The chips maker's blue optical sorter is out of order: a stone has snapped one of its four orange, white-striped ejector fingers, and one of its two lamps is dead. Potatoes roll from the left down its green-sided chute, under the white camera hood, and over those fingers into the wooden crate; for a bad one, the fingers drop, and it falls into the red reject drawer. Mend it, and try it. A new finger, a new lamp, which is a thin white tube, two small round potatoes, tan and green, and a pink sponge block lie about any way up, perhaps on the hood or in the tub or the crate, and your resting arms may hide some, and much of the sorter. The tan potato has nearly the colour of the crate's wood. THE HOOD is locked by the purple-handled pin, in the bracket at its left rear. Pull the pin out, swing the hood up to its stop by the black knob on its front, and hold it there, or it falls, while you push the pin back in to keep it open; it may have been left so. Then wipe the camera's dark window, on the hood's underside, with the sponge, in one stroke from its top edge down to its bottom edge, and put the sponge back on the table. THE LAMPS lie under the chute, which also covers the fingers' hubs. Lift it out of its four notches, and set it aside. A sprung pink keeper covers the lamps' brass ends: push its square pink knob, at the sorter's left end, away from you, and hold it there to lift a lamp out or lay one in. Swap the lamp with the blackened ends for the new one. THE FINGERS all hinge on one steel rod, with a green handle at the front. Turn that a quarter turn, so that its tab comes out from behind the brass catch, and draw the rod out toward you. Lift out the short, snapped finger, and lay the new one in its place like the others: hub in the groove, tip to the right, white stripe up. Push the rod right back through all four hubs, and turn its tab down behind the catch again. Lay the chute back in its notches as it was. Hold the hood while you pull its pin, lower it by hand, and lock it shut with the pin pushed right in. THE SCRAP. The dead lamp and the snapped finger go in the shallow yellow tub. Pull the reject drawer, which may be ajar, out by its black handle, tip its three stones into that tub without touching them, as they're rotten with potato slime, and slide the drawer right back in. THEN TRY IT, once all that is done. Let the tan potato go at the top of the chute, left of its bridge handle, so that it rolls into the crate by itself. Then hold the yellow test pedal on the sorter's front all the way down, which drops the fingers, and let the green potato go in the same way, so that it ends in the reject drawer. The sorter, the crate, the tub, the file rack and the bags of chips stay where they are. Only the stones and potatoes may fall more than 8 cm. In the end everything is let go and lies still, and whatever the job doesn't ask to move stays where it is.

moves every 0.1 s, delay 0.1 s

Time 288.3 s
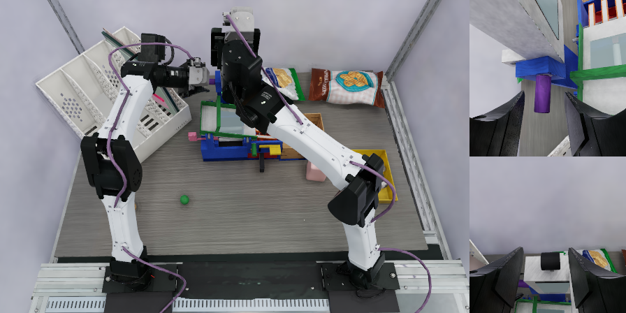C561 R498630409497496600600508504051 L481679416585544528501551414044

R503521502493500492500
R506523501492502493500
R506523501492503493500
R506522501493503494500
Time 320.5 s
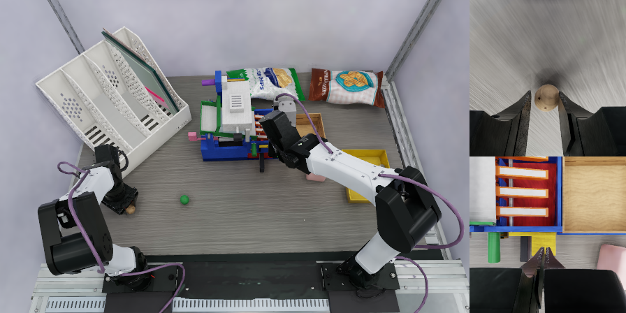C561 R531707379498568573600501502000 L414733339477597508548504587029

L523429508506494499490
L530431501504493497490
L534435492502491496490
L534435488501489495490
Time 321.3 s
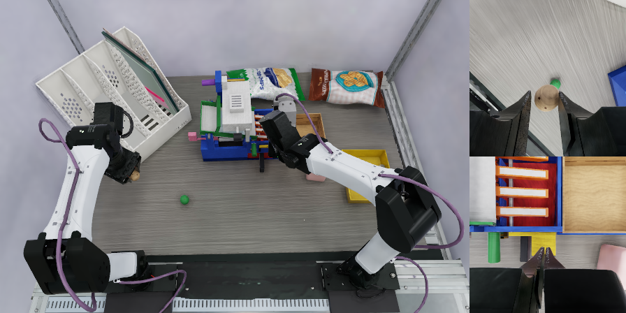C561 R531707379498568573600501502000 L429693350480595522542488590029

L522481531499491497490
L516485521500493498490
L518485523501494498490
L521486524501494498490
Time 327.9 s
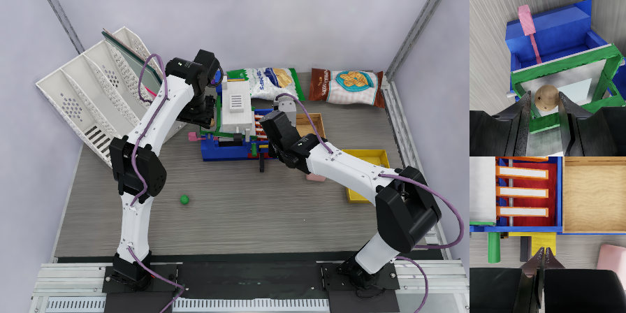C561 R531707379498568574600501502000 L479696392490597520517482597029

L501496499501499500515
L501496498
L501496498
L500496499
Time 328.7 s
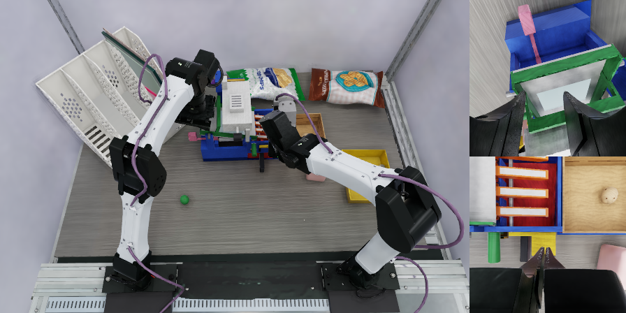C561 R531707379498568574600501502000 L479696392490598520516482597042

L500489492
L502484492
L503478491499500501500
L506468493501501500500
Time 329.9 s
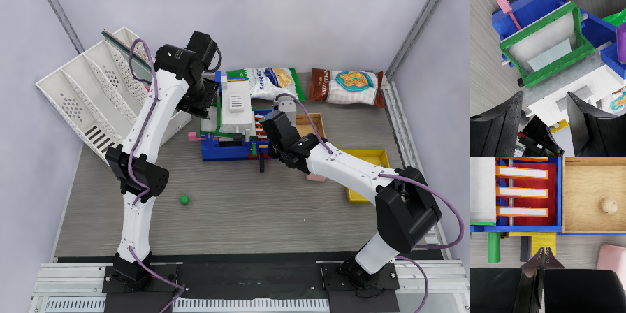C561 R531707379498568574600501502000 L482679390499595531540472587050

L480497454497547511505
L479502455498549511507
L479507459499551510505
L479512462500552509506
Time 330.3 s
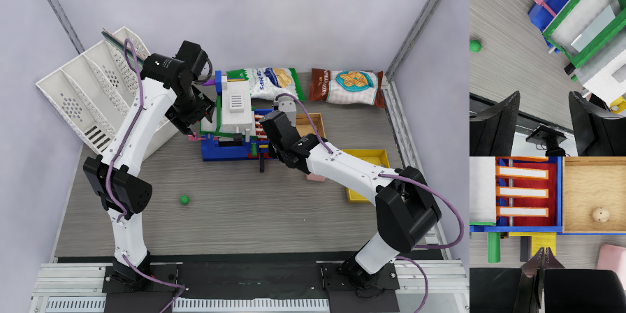C561 R531707379498568574600501502000 L475678372502597525578483560057

L479514465501553509500
L480528469502552508508
L481542473503550507506
L482556476503546506505
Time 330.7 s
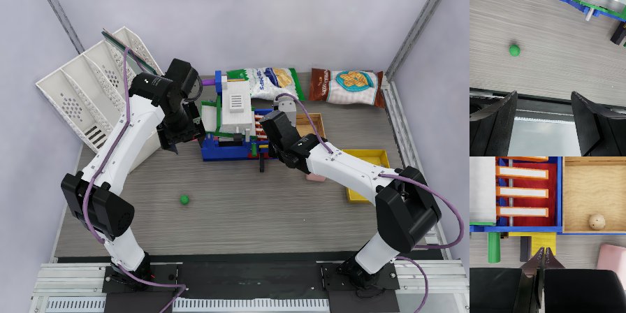C561 R531707379498568574600501502000 L467685358505598521598491519064

L484562480504542504500
L486563484506539503500
L486562484507537501500
L489557488508532500500
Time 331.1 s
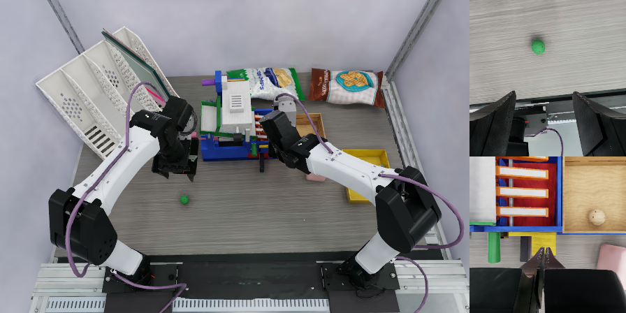C561 R531707379498568574600501502000 L461702348506598516599496488064

L492553492508527499500
L497547501506520499500
L501544507503513499500
L504530511502508499500
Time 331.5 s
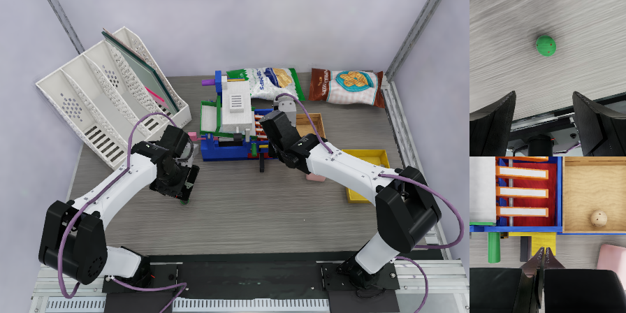C561 R531707379498568574600501502000 L456718341509598517594498465064

L505520510501505499500
L505510509502503498500
L506504509503502498500
L505505506
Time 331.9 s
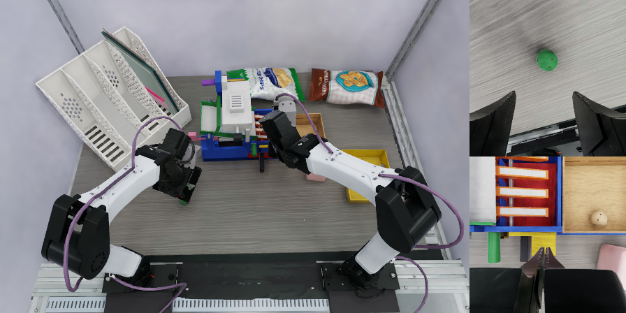C561 R531707379498568574600501502000 L457722344510598520593498462064

L503505503
L503505502
L502505501
L502505500
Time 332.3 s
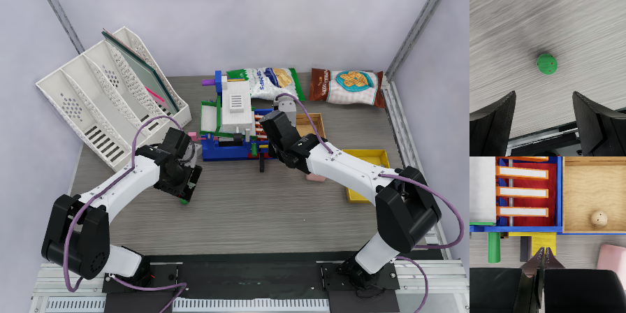C561 R531707379498568574600501502000 L458722345511597521593498462064

L502505500
L502505500
L502505500
L502505500
L502505500
L502505499
L501505498
L501505498
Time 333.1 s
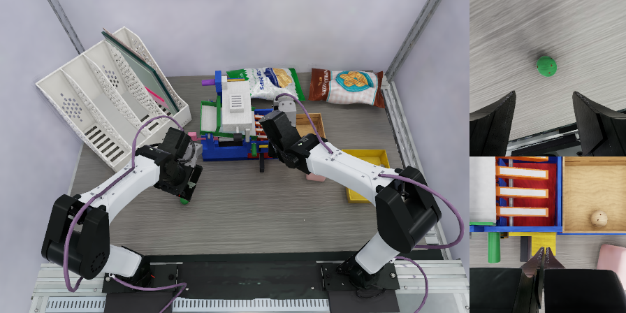C561 R531707379498568574600501502000 L458722345511597522592498462064

L500505498
L500505498
L500505498
L500505497
L500505497
L500504497
L501503498
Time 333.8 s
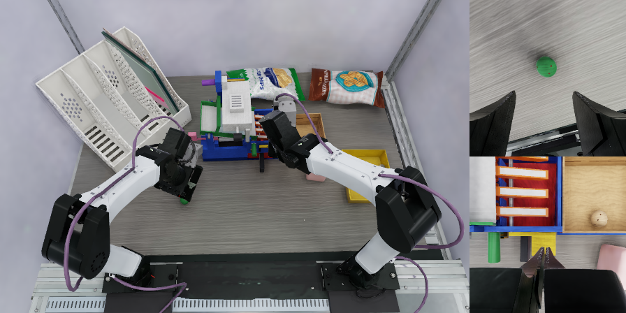C561 R531707379498568574600501502000 L458722345512597522592498461064

L500503499
L500503499
L500503499
L501503499
L500502499
L500502499
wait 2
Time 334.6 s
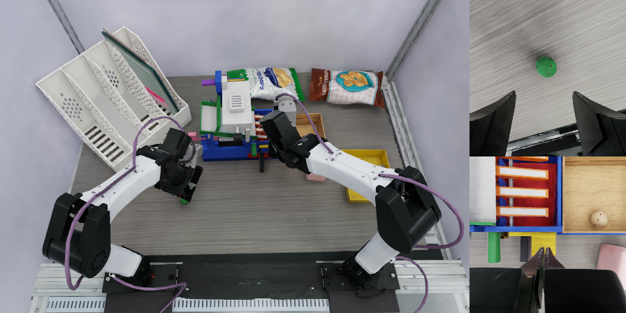C561 R531707379498568574600501502000 L458723345511597521592498461064

R498495500500500498500 L503515500498501500500
R497490499501501496500 L505528501497502501500
R497490500501501497500 L506535502497502501500
R499493501501501497500 L505533504
R503499501500502497500 L506525507
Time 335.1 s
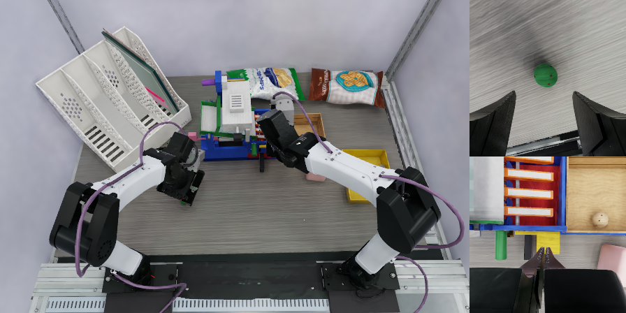C561 R529704379498567574600500503000 L458731344510598516592497461064

R504501501500502497500 L506520509503501498500
R503500502 L505513507503501499500
R502500502 L504507505
R502500502 L503501504
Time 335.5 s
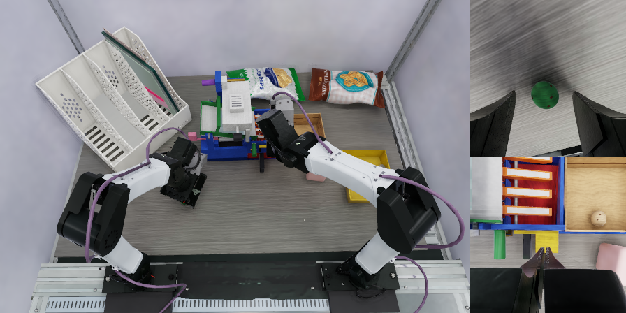C561 R529704378499567574600499502000 L459737345510598517592497460064

R502500502 L502500502
R502500502 L501500500500500500460
R501500502 L500500500500500500460
R501500502 L500500499500500500460
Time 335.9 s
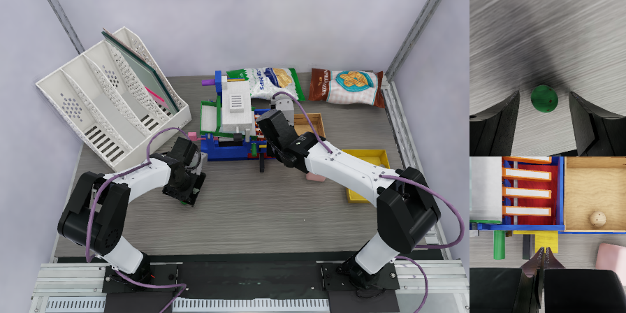C561 R530704378499567574600499502000 L460737346511598518592497460043

L500500499500500500470
L500500499500500500471
L500500499500500500471
L502483502500499500490
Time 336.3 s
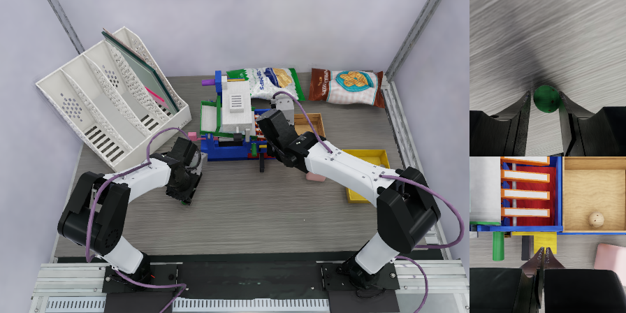C561 R530704379500567574600498501000 L460737346511598518592497460030

L504465505501498499490
L505448510502494500490
L507435517504491500490
L511435518502486500490
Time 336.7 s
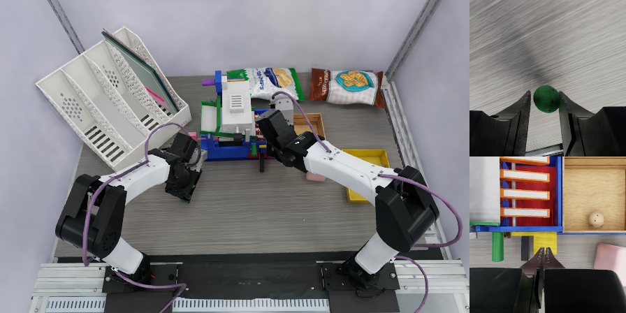C561 R530704379501567574600498501000 L460730348511598519592497461030

L510443513497483501490
L511441508495478501490
L511438506494475501490
R501513500 L510432501495473500490
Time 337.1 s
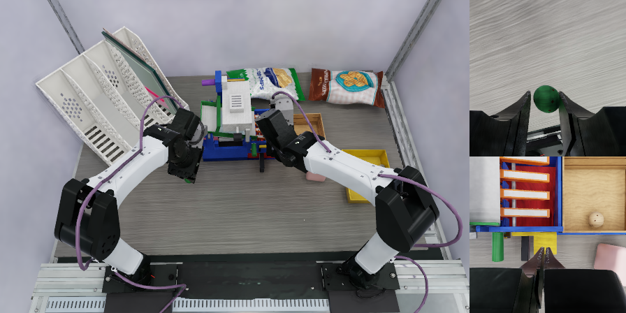C561 R530704379501567574600498501000 L467709356512597523597494476030

R502525499 L509428498495472500490
R502531499 L505427492495469499490
R503535498 L503427488494468499490
R501529500 L503445500494460498490
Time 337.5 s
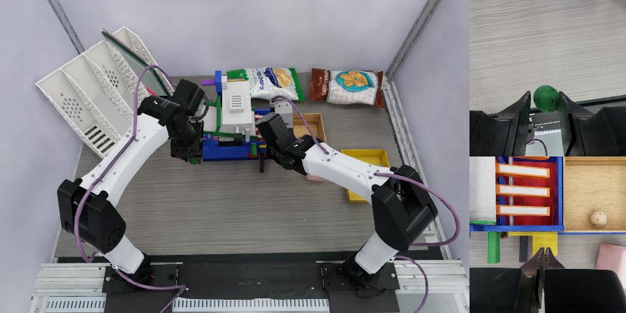C561 R530710378501568573600496501000 L472686359511596527599488499030

R500522501 L504461515494453497490
R500520501 L506482531494448496490
R502525499 L508493540495446495490
R503529497 L509495549499446493490
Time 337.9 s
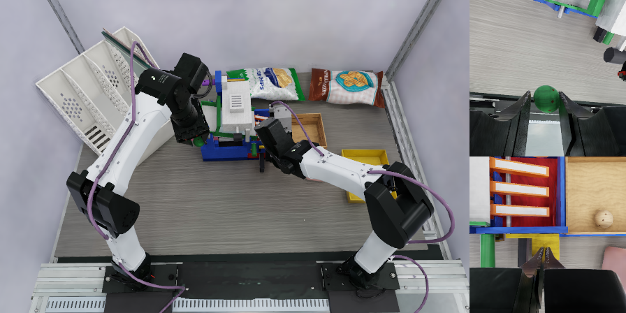C561 R530713380501566575600498501000 L478677367507596526591483538030

R503531496 L509492557504446490490
R504532495497499499500 L508491562508446488490
R504532495497499499500 L506493564509447487490
R504527494497499499500 L500499555506448489490
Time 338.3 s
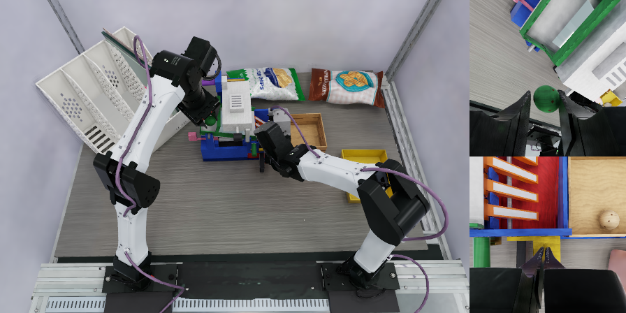C561 R529717380501565576600498500000 L483677382504595531566474570030

R504523493497499499500 L493504546503449491490
R503518494496498500500 L480520518493455499490
R502515494496497502500 L470533495484461505490
R503516493495497501500 L469534488486474507490
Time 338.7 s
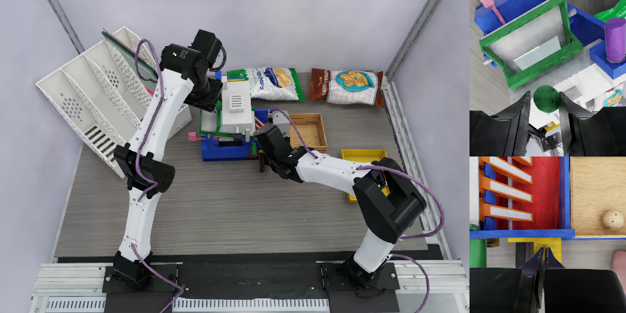C561 R529719380501565576600499500000 L485683395498595530526472592030

R503516493495498501500 L474526493493485506490
R503516492495497501500 L480512502502492503490
R503516492495497501500 L482517506503495503490
R503516492495497501500 L488509510505496502490
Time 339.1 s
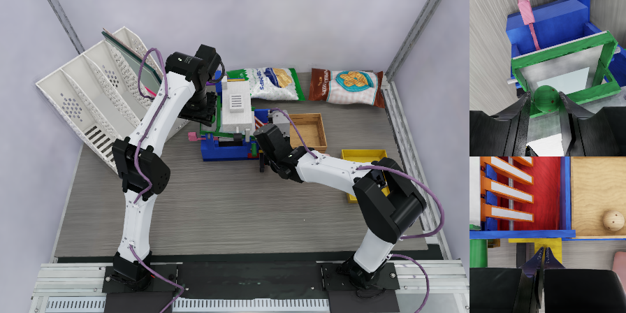C561 R529719380500565576600499500000 L480694391491598518518483597030

R502516492495497501500 L491495512507496501490
R502516492495497501500 L495484510507496499490
R502515492495497500500 L496484506505496498490
R503514492495498500500 L495484504504496499490
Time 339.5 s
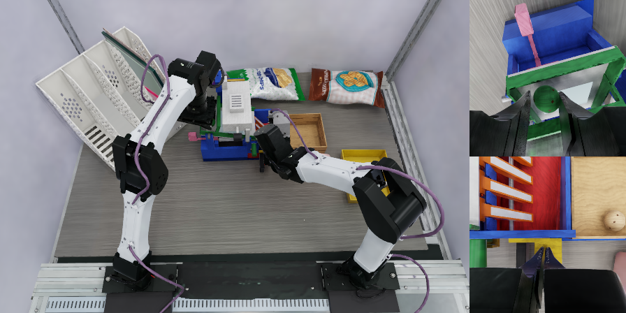C561 R529720380500565576600500501000 L480698393491598519517483597030

R503514492496498500500 L495484503504496499490
R504514493496498500500 L495485503504497499490
R503514493496498500500 L495485503504497499490
R503513493495498499500 L494484503504497499490
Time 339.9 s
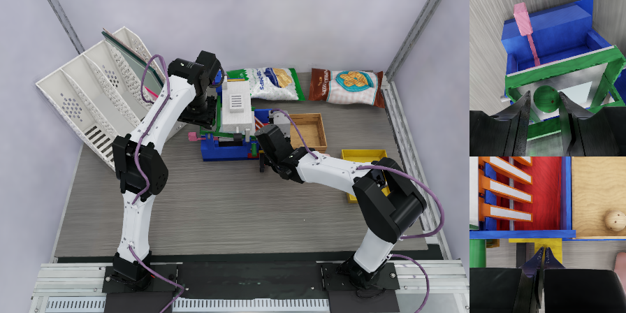C561 R529720380499565576600500501000 L480698393491598519517482597030

R503513492495498499500 L494485502504497500490
R503513493495498499500 L494485501504497500490
R504513493495498499500 L494485502504497500490
R504513493495498499500 L494485502504497500490
R503513493495498499500 L494485502504497500490
R503513492495498499500 L494485501504497500490
R503513492496498499500 L494485501504497500490
R503513493495498499500 L494485501503497500490
R504513493495498499500 L493486501503497500490
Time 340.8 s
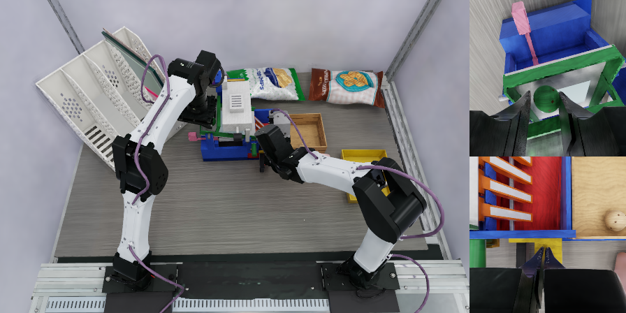C561 R529720380499565576600500501000 L481698394492598520516482597030

R503513493495498499500 L493486501503497500490
R503513493495498499500 L493486501503498500490
R503513493495498499500 L494486501503498500490
R503513493495498499500 L494486501503498500490
R503513493495498499500 L494486501503498500490
R503512493496498499500 L494486501503498500490
R503511492496498499500 L494486501503498500490
R503511493496499499500 L494486501503498500490
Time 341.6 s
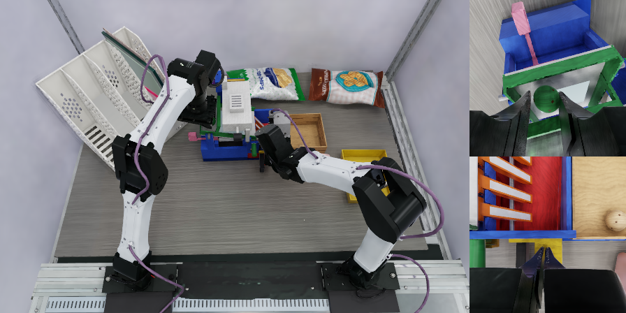C561 R529720381499565576600501501000 L480698394492598520516482597030

R503511492496499499500 L494486501503498500490
R503511492496499499500 L495486500503498500490
R503511492496499499500 L496487500503498500490
R503511492496499499500 L497491499
R503511492496499499500 L497496499
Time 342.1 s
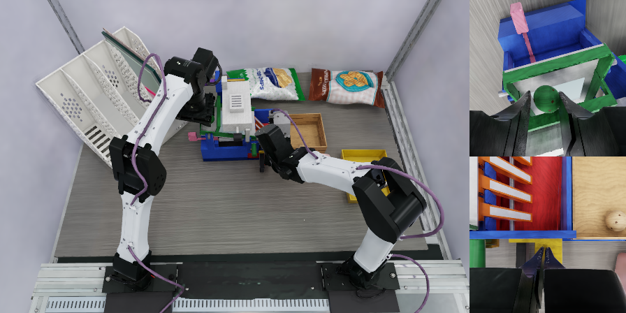C561 R529720381499565576600501501000 L480695394493597522514479597030

R503511492496499499500 L497499499
R503511492496499499500 L497500499
R503511492496499499500 L497500499
R503511492496499499500 L497501499500499502515
R503511492496499499500 L497500499500499502515
R503511493496499499500 L497500499500500502514
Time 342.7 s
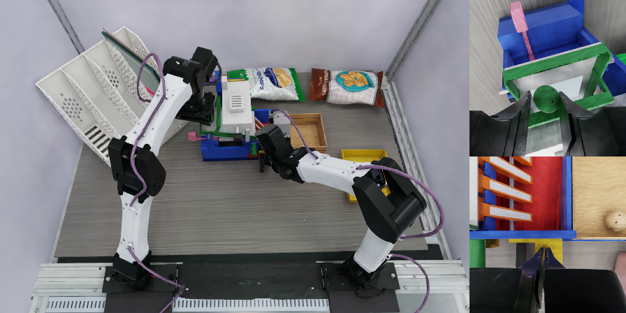C561 R529720381499565576600501501000 L480694394493597523514478597035

R503511492496499499500 L498501499
R503511492496499499500 L498501499
R503511492496499499500 L498501499
R503511492496499499500 L498500499
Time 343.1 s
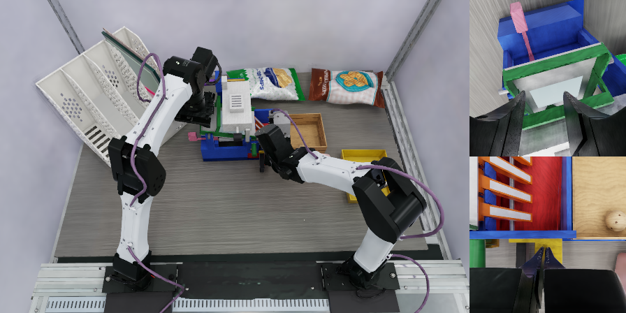C561 R529720381499565576600501501000 L479694394493597523514478597042

R503511492496499499500 L494492498501498502500
R503511492496499499500 L491484496502496503500
R503511492496499499500 L492484496502497503500
R503511493496499499500 L493487497502497502500
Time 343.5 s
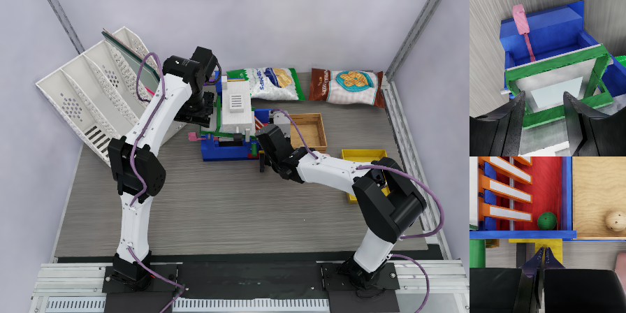C561 R529720381499565576600501501000 L478692394491597524512478597042

R503511492496499499500 L495494498
R503511492496499499500 L497499498
R503511492496499499500 L498502499
R503511492496499499500 L498502499
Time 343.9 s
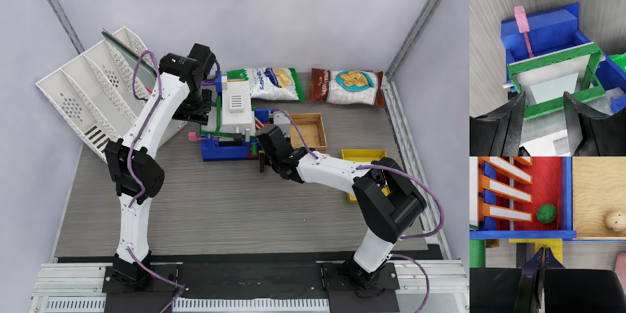C561 R529720381499565576600501501000 L478690393490596525511476597042

R503511492496499499500 L502498497498501502500
R503511492496499499500 L506494494496501503500
R503511493496499499500 L510483499500501501500
R503511493496499499500 L513484503501501500500
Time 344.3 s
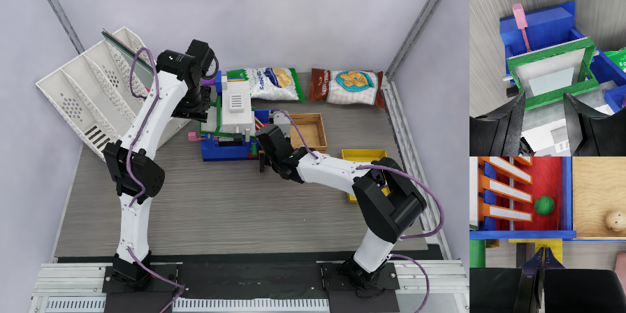C561 R529720381499565576600501501000 L478684394492596528511473596042

R503511492496499499500 L510479516508507498500
R503511492496499499500 L506469530516513495500
R503511492496499499500 L486479519511521500500
R503511492496499499500 L468498500501526506500
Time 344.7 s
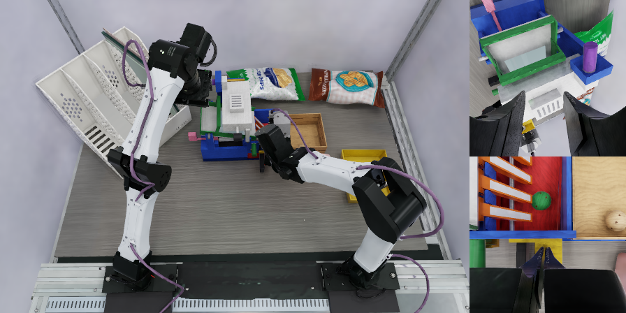C561 R529720381499565576600501501000 L480671398498591542513458590042

R503511492496499499500 L453510481495531512500
R503511492496499499500 L451501472498535511500
R503511492496499499500 L452494468503540511500
R503511492496499499500 L452492468507543511500
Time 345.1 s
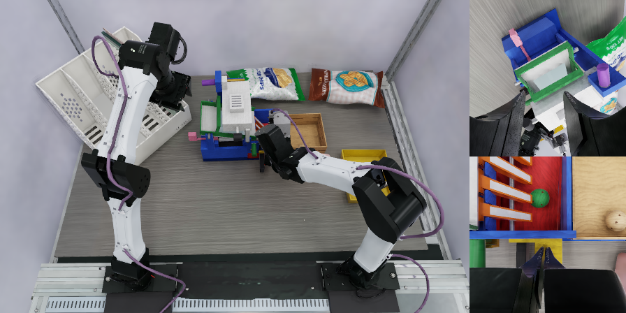C561 R529720381499565576600501501000 L463672392498593537536466587042

R503511492496499499500 L455499467509545513500
R503511492496499499500 L458507467510546514500
R503511492496499499500 L477517466510549517505
R503511492496499499500 L493521466512552518505
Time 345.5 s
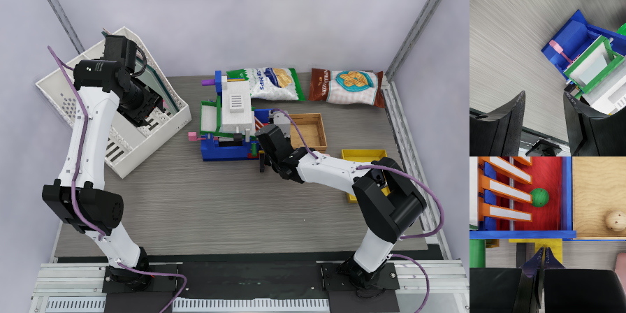C561 R529720381499565576600501501000 L444670375501591542570469564043

R503511492496499499500 L503527468512553520505
R503511492496499499500 L505530469513552521500
R503511493496499499500 L503532475513548520500
R503511493496499499500 L501534480513544520500
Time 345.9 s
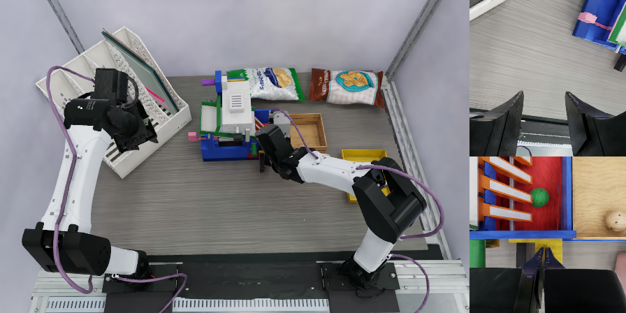C561 R529720381499565576600501501000 L442676361505588547593479530046

R503511492496499499500 L501530489512537517500
R503511492496499499500 L502527495510532514500
R503511492496499499500 L504518505507523509500
R503511493496499499500 L506512511505515505500
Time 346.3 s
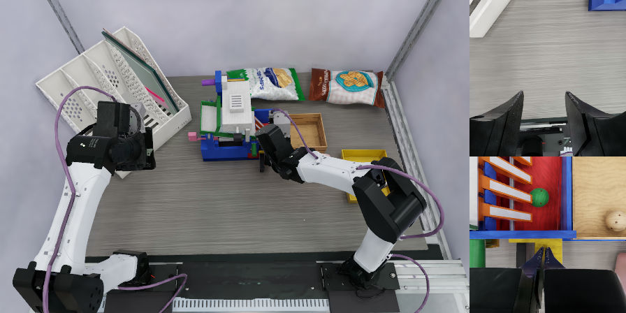C561 R529720381499565576600501501000 L440684351507584553600495495046

R503511492496499499500 L506510515502509502500
R503511492496499499500 L505512515501505500500
R503511492496499499500 L505514513499504500500
R503511492496499499500 L506514512499504499500
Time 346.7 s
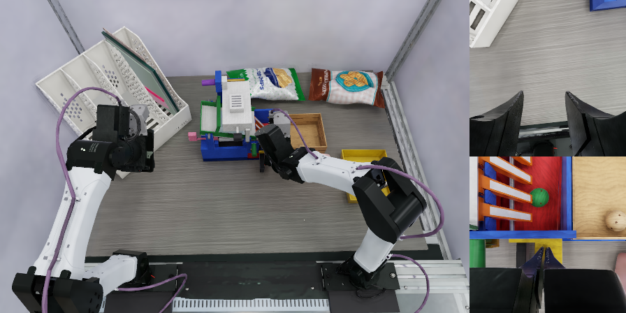C561 R529720381499565576600501501000 L440683353507583555600497491046

R503511492496499499500 L507514511499504499500
R503511492496499499500 L506513510499504499500
R503511492496499499500 L506513510498504499500
R503511492496499499500 L506513509498504499500
